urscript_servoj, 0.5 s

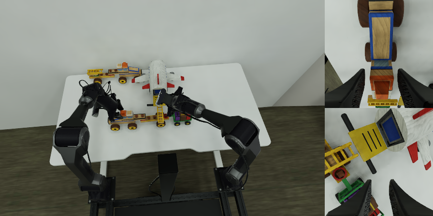R joints 42 101 -73 -29 40 -5, 371 -60 170, 57 9 -82, 76 -45 48, 24. L joints -5 102 -76 -21 67 -86, 339 209 138, -1 -34 -94, 100 -1 -1, 45. Camera -145 19 1007, 50 -3 -87, -7 -100 -1
servoj([0.7306, 1.7704, -1.2722, -0.5111, 0.7065, -0.0807]) # right
rq_move(193) # right
servoj([-0.0836, 1.7777, -1.3202, -0.3587, 1.1766, -1.5046]) # left
rq_move(140) # left

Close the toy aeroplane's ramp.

servoj([0.6531, 1.7963, -1.2167, -0.3710, 0.5824, -0.6070]) # right
rq_move(195) # right
rq_move(139) # left
